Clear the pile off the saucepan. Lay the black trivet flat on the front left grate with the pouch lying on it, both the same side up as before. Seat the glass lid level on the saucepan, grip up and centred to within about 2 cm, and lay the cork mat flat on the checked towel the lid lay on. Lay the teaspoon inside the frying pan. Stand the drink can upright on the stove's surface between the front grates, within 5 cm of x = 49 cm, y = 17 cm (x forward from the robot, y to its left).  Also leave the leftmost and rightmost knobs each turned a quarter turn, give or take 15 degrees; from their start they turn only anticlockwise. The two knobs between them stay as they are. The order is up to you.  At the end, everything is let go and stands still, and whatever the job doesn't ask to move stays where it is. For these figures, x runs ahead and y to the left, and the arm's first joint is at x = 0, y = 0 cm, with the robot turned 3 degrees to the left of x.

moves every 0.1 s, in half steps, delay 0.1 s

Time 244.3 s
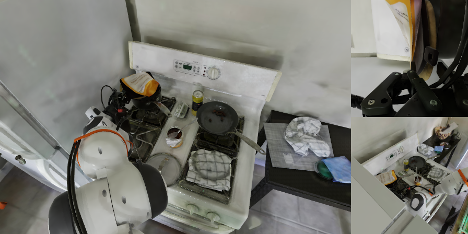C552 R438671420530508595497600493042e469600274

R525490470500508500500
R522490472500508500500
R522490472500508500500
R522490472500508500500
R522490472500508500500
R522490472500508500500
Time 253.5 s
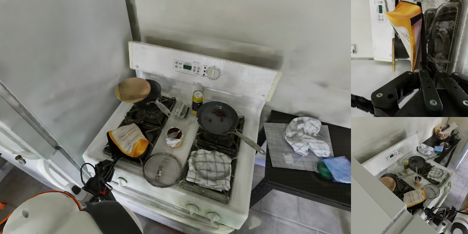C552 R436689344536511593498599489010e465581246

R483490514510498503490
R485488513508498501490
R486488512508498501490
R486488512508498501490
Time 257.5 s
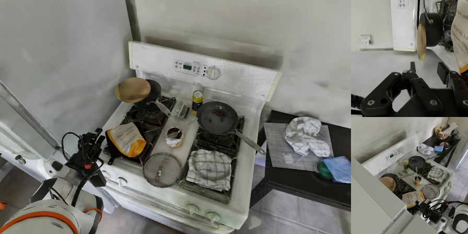C552 R427658358529510595495600491044e473574233

R503552684475504503500
R503558681476506505500
R511564671478508503500
R517566662481510504500
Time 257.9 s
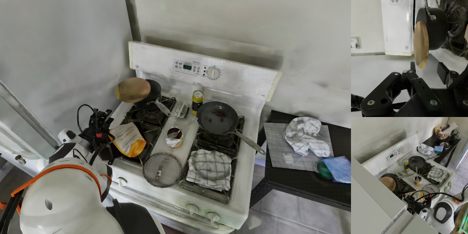C552 R430660380532517593493599485044e472579246

R520562643482512505500
R521558627483510504500
R514548600486506505500
R509540579488502504500
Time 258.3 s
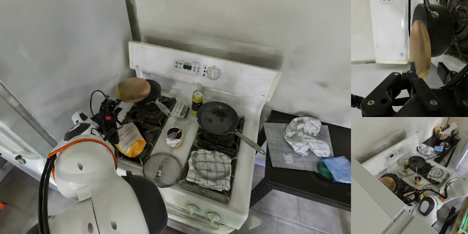C552 R436667402538521590491598481044e470589263

R507532561489500505500
R507528551489498505500
R504522537491498504500
R500518524491498504500
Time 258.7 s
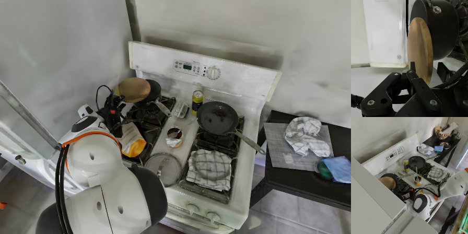C552 R438670411540523589490597480044e470595269

R496516512491496504500
R493514507491496504500
R496512505490496503500
R496512505491496501500
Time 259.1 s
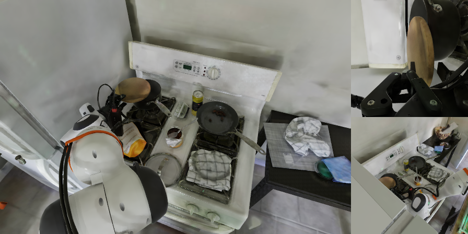C552 R438671412540523589490597480044e470596270

R496514505491496501500
R498514504492496503500
R498514504492496503500
R498512504492496503500
R498512504492496503500
R498512504492496503500
R498512504492496503500
R498512504492496503500
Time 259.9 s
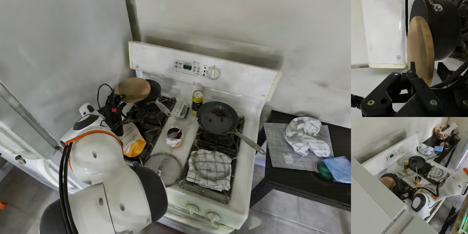C552 R438671413540523589490597479044e470596270

R498510504492498503500
R500508503494500502500
R498504501
R497504500
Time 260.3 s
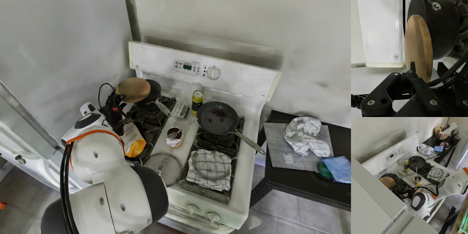C552 R438672413538525589489597477044e470596270

R497504500
R497504500
hold
hold
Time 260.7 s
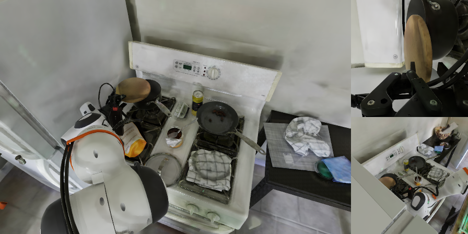C552 R438672413538526589489596476044e470596270

hold
hold
hold
R499500498500500500460
R500500500500500500460
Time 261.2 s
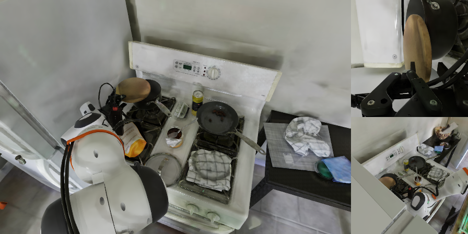C552 R438672413538527588489596476042e470596271

R500500500500500500460
R500500500500500500469
R500500500500500500478
R500500500500500500486
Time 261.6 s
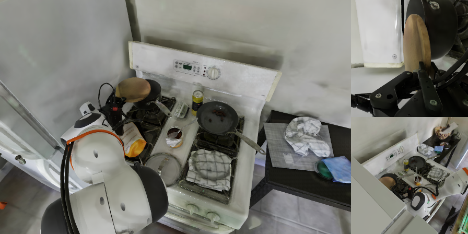C552 R437672413538527588489596476014e470596271

R500500500500500500487
R500500500500500500487
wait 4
R500496500
R502492499
R502482499503500498490
R502474499508500497490
R500462497514500495490
R500448497520500491490
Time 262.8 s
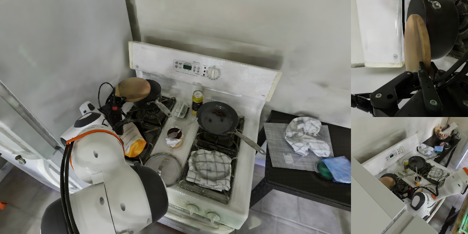C552 R437671413538526588489596476013e470596270

R504432488522500489490
R507420478523500491490
R524410447523500494490
R540404415523502494490
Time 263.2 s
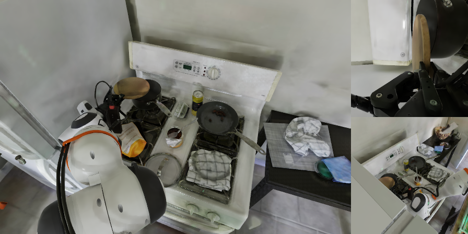C552 R436666414539520590493598481011e469595269

R568422371520504493490
R589438339518506495490
R604456318515508494490
R612464308514510495490
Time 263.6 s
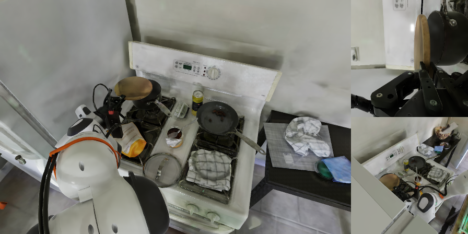C552 R442659402542515590494599487011e471587259

R618468306512514496490
R622470306512520496490
R626474308510526497490
R626476311509530499490
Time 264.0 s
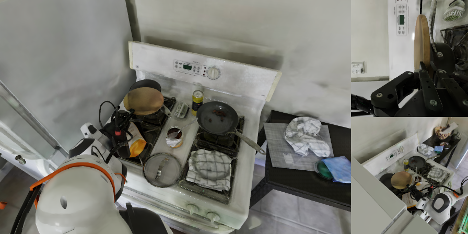C552 R455658382547512587495599489011e475578245

R625478313509530499490
R623478317509532499490
R625480321508532497490
R628484324508532497490
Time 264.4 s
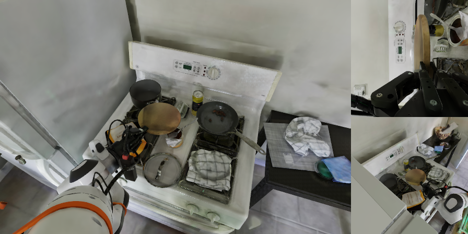C552 R471658359561513578493599489011e479573229

R632494333505530497490
R637502340502528496490
R643514350499524496490
R650524359497524495490
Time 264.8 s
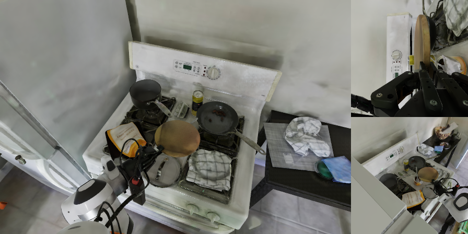C552 R490661336573515566491599487011e483571214

R648538371494522495490
R641550381492518496490
R605568409496512498490
R571580438499506498490
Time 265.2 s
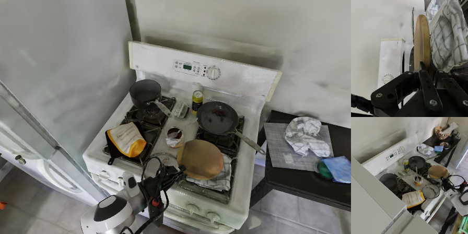C552 R510669319581517556492598482011e485571206

R537572466
R518566485
R512542496506498498490
R510520500507498495490
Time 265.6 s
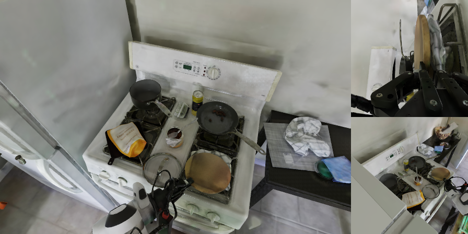C552 R515679313582519553490597480011e485571209

R511500505508498494490
R510496503507498495490
R508494501508498497490
R508494501508498497490
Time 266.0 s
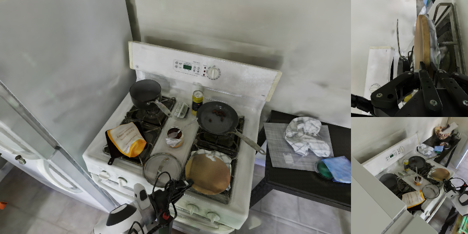C552 R516682313583519553490597480011e484571214

R507494500508498497490
R507494500507498495490
R507494500507498495490
R507494500507498495490
R507494500507498495490
R507494500507498495490
R507494500507498495490
R507494500505498497490
R506494498
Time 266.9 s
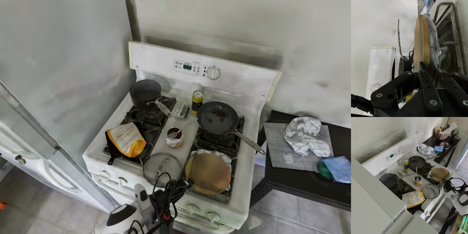C552 R516682313583518553491598481011e484571215

R503494498
R503492498
R502494496
R502502496
R504510495
R504508495
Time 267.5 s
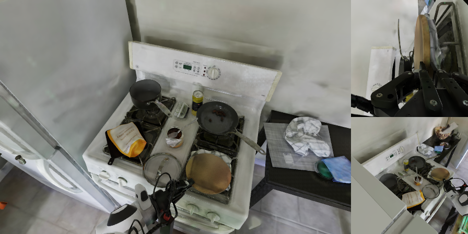C552 R516683314583517554491598482011e483571216

R504506495
R502502496502498499515
R502500496502498499515
R502500496500498500515
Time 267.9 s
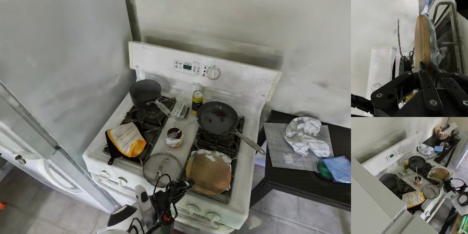C552 R517683313582516554492598482011e483571218

R502500496500500500506
R483494483501500502500
R462490471502500503500
R449472470507510527506
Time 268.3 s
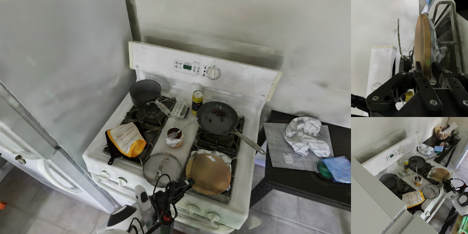C552 R516684313582517554492598482026e483571217

R443452474511518551506
R443432489516524572512
R443418499520524584507
R442416504521524588512
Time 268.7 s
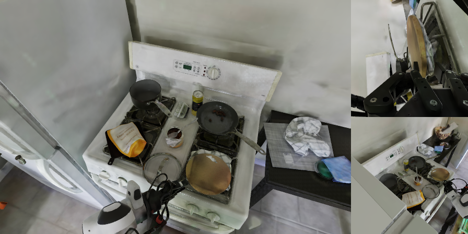C552 R508681311582532547469595490036e485572206

R440422506521524593506
R436442513521522593508
R433460523521522593500
R429486538520522591505
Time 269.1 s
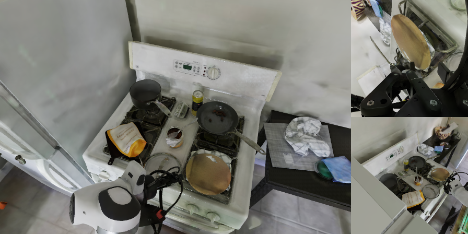C552 R501671313569560540432573508047e492575189

R424504549519522592500
R422520560519524592500
R421530568520526591500
R432544573517524579500
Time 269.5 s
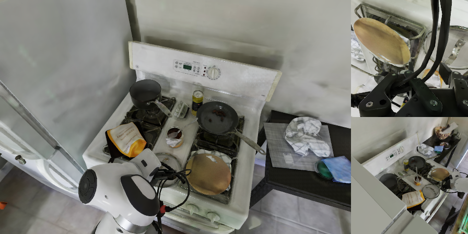C552 R493671320541581541409534524050e497576187

R440554574514522568500
R459556563510514545500
R474552553505508528500
R482532537503504515500
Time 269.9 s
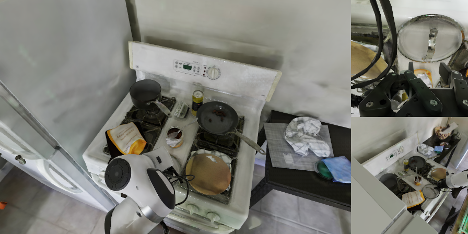C552 R487678327521588543406506534050e498574196

R487514526504500509500
R489498520505500507500
R492490516506500505500
R492486513506500505500
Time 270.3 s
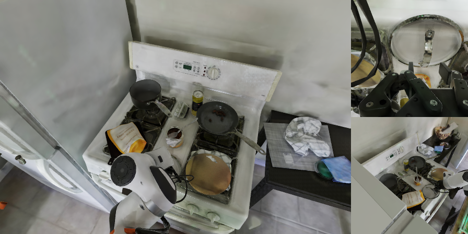C552 R486684330518589542407502536050e496572203

R494486512505498504500
R493486510505498504500
R493488510505498504500
R493488510505498504500
R493488510505498504500
R493488510505498504500
R493488510505498504500
R494490509
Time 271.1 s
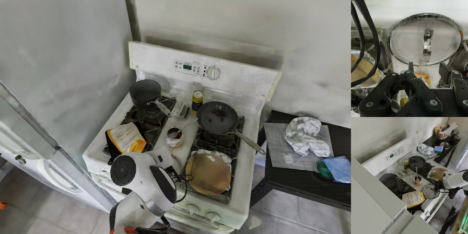C552 R485683331517589543407501536050e496572203

R496492505
R500496503
hold
hold
